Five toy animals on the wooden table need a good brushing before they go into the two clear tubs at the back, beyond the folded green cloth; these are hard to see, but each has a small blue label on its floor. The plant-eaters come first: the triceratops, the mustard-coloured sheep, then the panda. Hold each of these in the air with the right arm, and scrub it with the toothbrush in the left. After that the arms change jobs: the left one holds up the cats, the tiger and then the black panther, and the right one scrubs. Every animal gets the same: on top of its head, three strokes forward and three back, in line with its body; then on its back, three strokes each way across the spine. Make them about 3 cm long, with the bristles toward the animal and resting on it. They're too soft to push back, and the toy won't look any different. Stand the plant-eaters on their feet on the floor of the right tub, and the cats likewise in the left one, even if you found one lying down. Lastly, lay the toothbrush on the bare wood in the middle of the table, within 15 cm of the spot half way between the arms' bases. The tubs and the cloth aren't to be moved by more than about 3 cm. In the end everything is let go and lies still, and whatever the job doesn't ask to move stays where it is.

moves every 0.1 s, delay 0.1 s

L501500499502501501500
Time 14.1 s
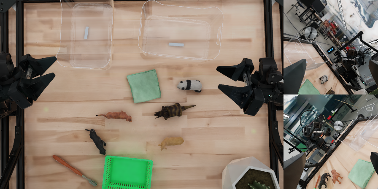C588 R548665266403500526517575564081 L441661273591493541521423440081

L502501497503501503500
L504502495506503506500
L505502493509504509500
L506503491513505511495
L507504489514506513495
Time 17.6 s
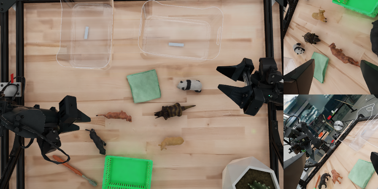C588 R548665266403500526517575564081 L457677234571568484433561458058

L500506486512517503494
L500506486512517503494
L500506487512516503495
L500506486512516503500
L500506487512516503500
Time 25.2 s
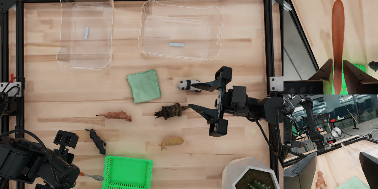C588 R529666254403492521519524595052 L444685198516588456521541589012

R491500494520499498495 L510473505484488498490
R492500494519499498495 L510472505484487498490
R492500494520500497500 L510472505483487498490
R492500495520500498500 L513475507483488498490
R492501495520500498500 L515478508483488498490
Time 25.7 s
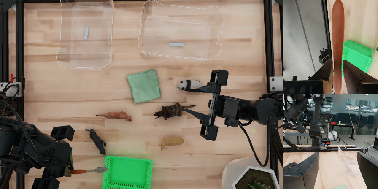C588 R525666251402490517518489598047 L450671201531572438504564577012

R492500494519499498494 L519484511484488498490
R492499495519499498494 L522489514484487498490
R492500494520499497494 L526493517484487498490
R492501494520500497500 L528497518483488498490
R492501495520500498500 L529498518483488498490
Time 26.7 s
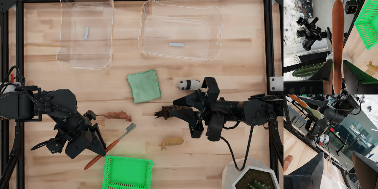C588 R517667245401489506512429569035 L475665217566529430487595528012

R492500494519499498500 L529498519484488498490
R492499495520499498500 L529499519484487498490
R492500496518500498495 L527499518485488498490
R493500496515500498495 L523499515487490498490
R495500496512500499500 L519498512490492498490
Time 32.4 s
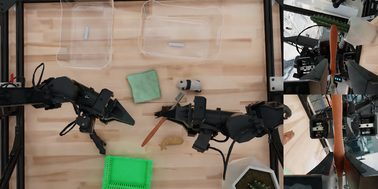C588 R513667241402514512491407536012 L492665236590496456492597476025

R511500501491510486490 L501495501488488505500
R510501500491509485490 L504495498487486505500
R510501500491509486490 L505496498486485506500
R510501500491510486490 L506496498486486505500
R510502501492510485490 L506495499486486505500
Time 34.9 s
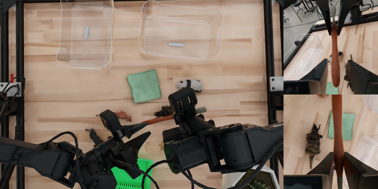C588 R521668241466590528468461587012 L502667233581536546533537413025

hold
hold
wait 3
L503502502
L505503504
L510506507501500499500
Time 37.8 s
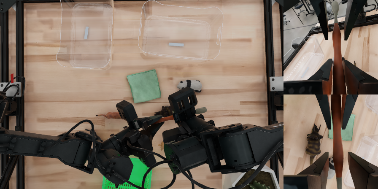C588 R521668240465590527468461587023 L511672239582533546534537413013

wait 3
R502497499
R503493498
R505487496500500500505 L498500502498499501490
R507485495499500500505 L495500504497497501490
R509491496497501500512 L489500508494493501490
R508499498495502501509 L486499510490491500490
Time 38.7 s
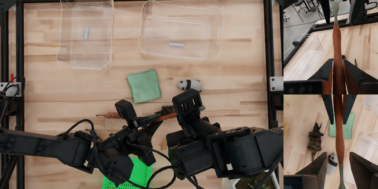C588 R523664239466590527468462587027 L511672240581535547534536413013

R508514501493502501513 L481499513487488501490
R507525503491502500509 L478500515486486502490
R506532504490502500513 L476500516486485502490
R505533505490502500509 L477500516485485501490
R505534504490502500513 L477500516485486501490
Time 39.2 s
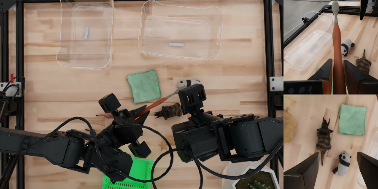C588 R527674240466593516472474593048 L500672246568549555554517418013

R505534504489502501509 L477499516485486502490
R504520502494501501505 L486500510491492501490
R503517503495501500509 L490499507494493500490
R502518503494501501509 L490500506495494501490
R503522504493502500506 L490500507493494501490
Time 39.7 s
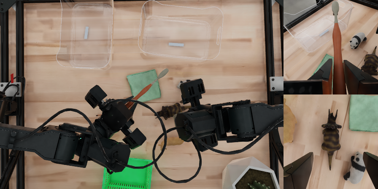C588 R529686242466594504476487596064 L491672252557560557568504427013

R502512501496501500500 L494500505496496501490
R501509501497501500500 L497499502
R502510501497500500500 L498500500499499500490
R502510501496500500500 L498501501
R501509501497501500500 L498500502499498500490
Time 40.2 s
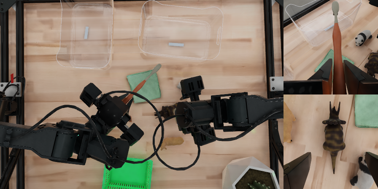C588 R531693243466594498478494597067 L489672254553563556572501431013

R501507501498501500500 L498500502
R501505501
R501504500498500500500 L499500500499500500490
R501506500 L498500501
R501506500498500500500 L498500501
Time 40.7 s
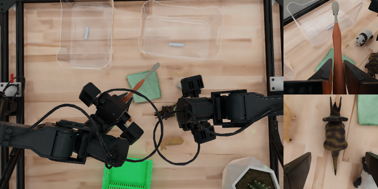C588 R531696243466594495478497598067 L488672254552564556573500432013

R501504501 L498500501500499500490
hold
hold
hold
hold
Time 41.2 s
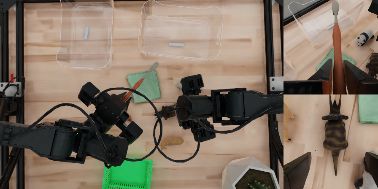C588 R531697244466594494479499598067 L488672254552564556574500432013

R498504499
R498507499
R497515499
R495521500
R495526499
R494526499
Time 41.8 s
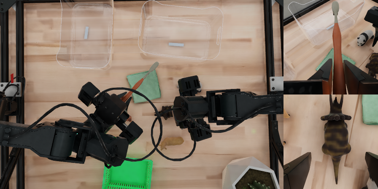C588 R530702243466594494479499598067 L488672254552564556574500432013

R496521498
R497516499
R498509499500500500460
R499505500500500500460
R500502500500500500460
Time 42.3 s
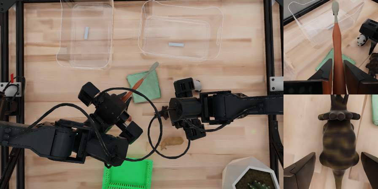C588 R528712243466594494478499598052 L488672254552564556574500432013

R501501500500500500460
R501501500500500500460
R501502500500500499460
R501501500
hold
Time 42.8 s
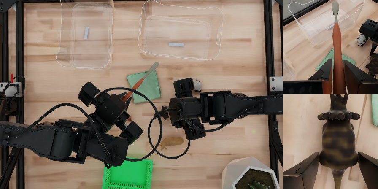C588 R528712243466594494478499598048 L488672254552564556574500432013

R500496500
R501492500
R499483501500501500490
R498476502500502501490
R495472508500506501490 L502500497500499500490
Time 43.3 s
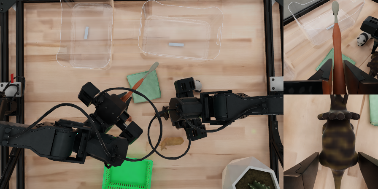C588 R528708243467594494479499598048 L488672254552564556574500432013

R493472513500510501490 L503501494500497500490
R490473519500514501490 L505499488499494500490
R488475522500517501490 L507500484499492500490
R488478523499518501490 L509500481500491500490
R490482519499515500490 L508502483500492500490
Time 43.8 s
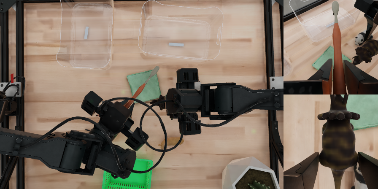C588 R524696251466594501500499600048 L490672249547565560579499439013

R491485515500512500490 L507501486500493499490
R495491510500507500490 L504500492500496499490
R496493508500506501490 L503502495500497500490
R495492507500506501490 L503504496
R495491508500506501490 L502504496500498500490
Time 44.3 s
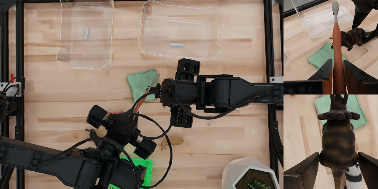C588 R521691257466594506516499599048 L493673244542565564584499446013

R496492506500505500490 L502503496
R497495505500504500490 L501502497500498500490
R497495505500503500490 L501501497
R498495504500503500490 L501502498
R498495504500503501490 L502502498500499500490
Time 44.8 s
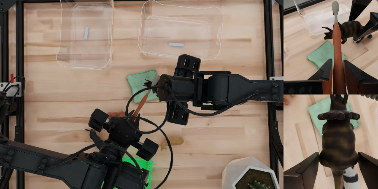C588 R519688259467594509524499597048 L493674242540565565586499449013

R497495504500503501490 L501502498
R498496503 L501501498
R498497502
R499498500
R499498501
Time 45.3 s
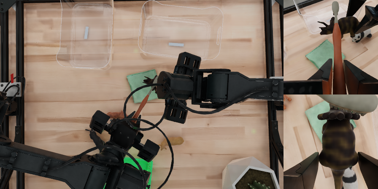C588 R519687261467594510527499596048 L494675241539565565586499449013

R499498500
R499498500
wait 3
L499508500501499499490
L499516500502499498490
L499517500
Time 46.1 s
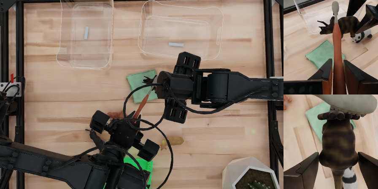C588 R518687261467594510527499596048 L494675241539564566586499450013

L500512500
L497507501
L493505502
L491506502
L490509503
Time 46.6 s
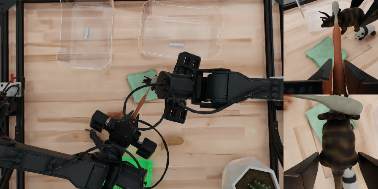C588 R518687261467594510527499596048 L492681242540563567587499450013

L485504505
L480497505
L495498501
L513505496
L517500495
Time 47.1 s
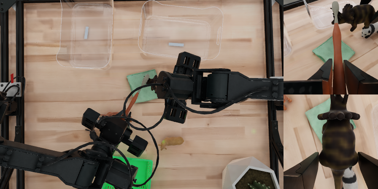C588 R518687261467594510527499596048 L488682243540563567587498450013

L512494497
L509493498
L507497498
L501501499
L495502501
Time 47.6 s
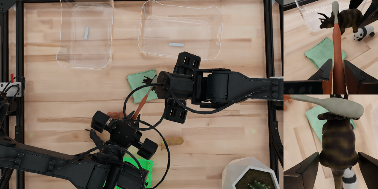C588 R518687261467594510527499596048 L493681241540562567587498450013

L491506502
L490509503
L485505504
L480498505
L495499501
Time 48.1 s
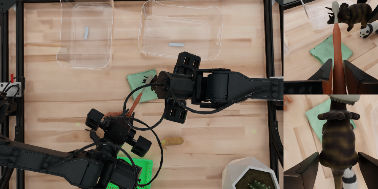C588 R518687261467594510527499596048 L489683243540563567587499450013

L513504496
L517499495
L512493497
L509493498
L508497498
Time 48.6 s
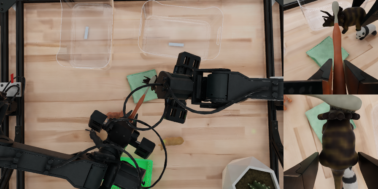C588 R518687261467594510527499596048 L492681242540562567587498450013

L502500499
L495502501
L491506502
L490509503
L484505504
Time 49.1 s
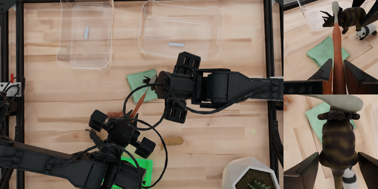C588 R518687261467594510527499596048 L491682242540563567587499450013

L479498505
L495499501
L513504496
L518500495
L512493497
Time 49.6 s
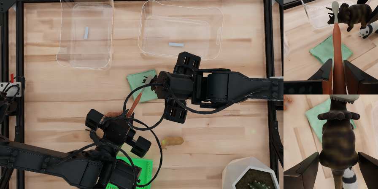C588 R518687261467594510527499596048 L490683242540562567587498450013

L509493498
L508496497
L505491496
L503484495
L510492485
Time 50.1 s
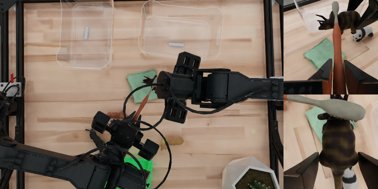C588 R518687261467594510527499596048 L494679241540562567587498450013

L518504476
L513514482
L504518494
L502512509
L504504517
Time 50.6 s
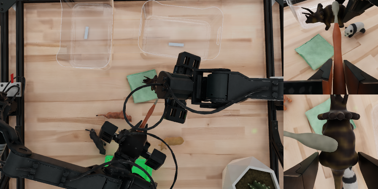C588 R518687261467594510527499596048 L499682235540563567587498450013

L506499521
L505500520
L501501503
L496501487
L494501479
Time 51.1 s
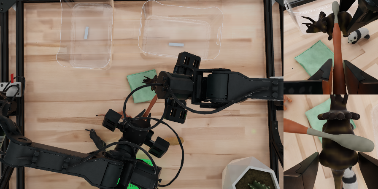C588 R518687261467594510527499596048 L501682242540562567587498450013

L494501480
L499501496
L503500512
L506500521
L505500520
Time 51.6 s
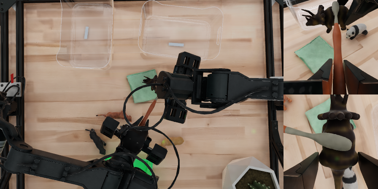C588 R518687261467594510527499596048 L500682238540562567587498450013

L501500504
L496501488
L494501479
L494502480
L499501496
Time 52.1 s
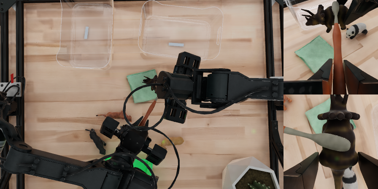C588 R518687261467594510527499596048 L499682237540563567586499450013

L503500512
L506500522
L505500520
L500500503
L496500488
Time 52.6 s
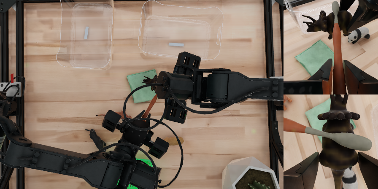C588 R518687261467594510527499596048 L501682242540562567587498450013

L495501479
L495501482
L497501488
L498488495
L499477500
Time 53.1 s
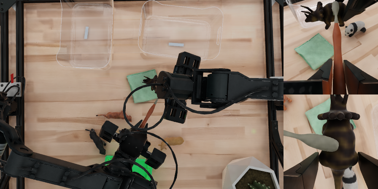C588 R518687261467594510527499596048 L499682235540563567587499450013

L500481500
L500494500
hold
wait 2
R500498503 L497501501
R501497508500498500490 L494501501
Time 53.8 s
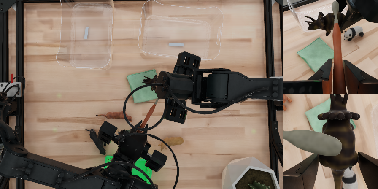C588 R518687261467594510527499596048 L499676235540563567587499450013

R502495516500495500490 L488500501
R502493521501492500490 L484500502
R502490527501489500490 L482500502
R502489531500487500490 L482500502
R502492533500487500490 L487500502
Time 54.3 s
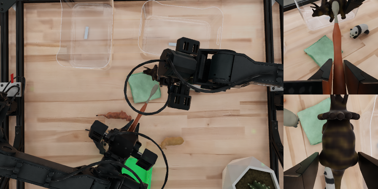C588 R519683271466594506515499599048 L492677236540563567587499450013

R502495533501487500490 L491500501
R502499533501487500490 L496500500
R502502533501487500490
R502507533500487500490
R502509533500488500490
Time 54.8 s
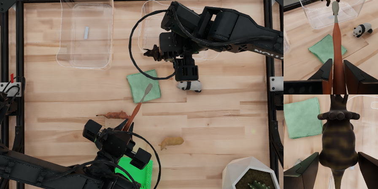C588 R519682288465594499493499600048 L489677236540563567587499450013

R502514528501490500490
R501517523501491500490
R500524514500494500490
R500529509500497500490
R500534503
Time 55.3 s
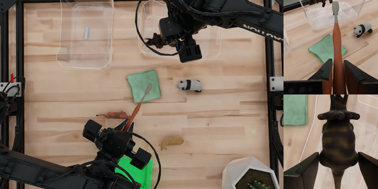C588 R520691299465594494478498598048 L489677236540563567587499450013

R500535501
R500532500
R500529500
R500522500
R500518500
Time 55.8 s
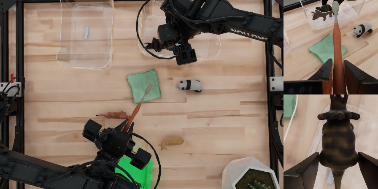C588 R520706300465594493478499598048 L489677236540563567587499450013

R500511499
R500506499
R500502500500500500514
R500501500500500500514
R500500500500500500513
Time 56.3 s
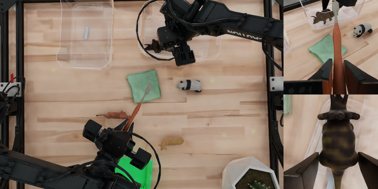C588 R520710300465594494478498598053 L489677236540563567587499450013

hold
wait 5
R500499500
R500497500
R501490499
R501482500
